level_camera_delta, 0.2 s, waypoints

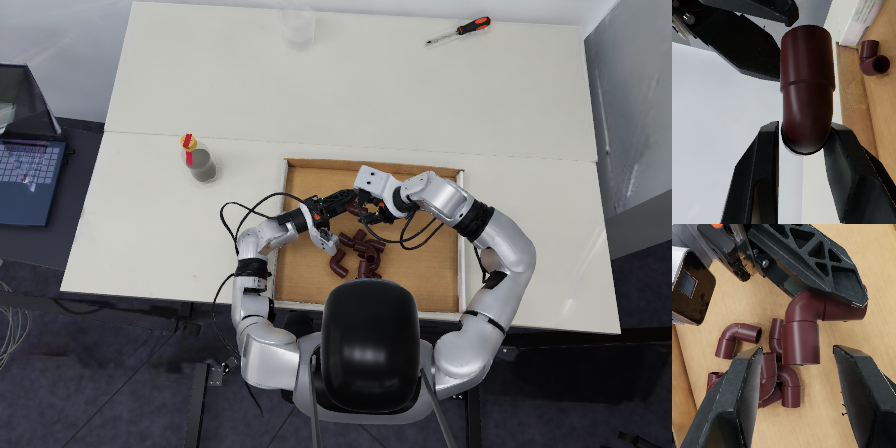R 73 863 316, -56 82 9, 35 14 93, 38. L 47 885 352, 91 -1 42, 8 99 -15, 22. Camera 1003, 2 95 32, 100 -2 0

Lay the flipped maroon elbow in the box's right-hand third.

R492514502500500500498 L500500500500500500488
